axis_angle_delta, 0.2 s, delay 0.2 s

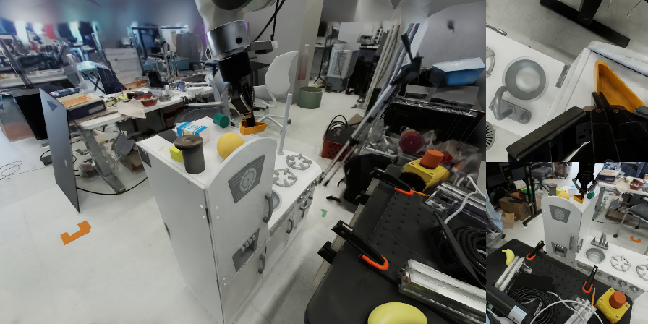R 651 98 156, -30 -13 -95, -51 86 4, 2. Camera 312 462 367, 59 -58 -57, -70 -71 0

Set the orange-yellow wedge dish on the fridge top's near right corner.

position: 0.3 0.4 -3.0; rotation: -0.78 -0.52 -0.35 2.6; gripper: 0.0
